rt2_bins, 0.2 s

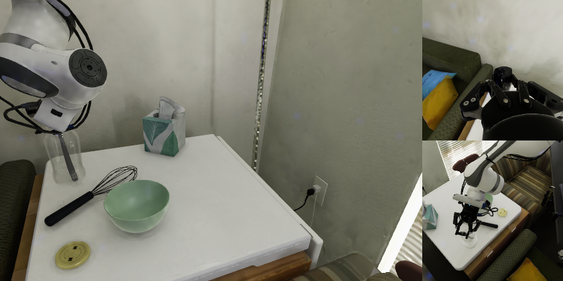R 684 398 206, 17 86 -49, 98 -18 2, 52. Camera 328 -347 492, 75 48 -45, 55 -83 4

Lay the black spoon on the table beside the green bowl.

0 125 128 139 128 128 128 221
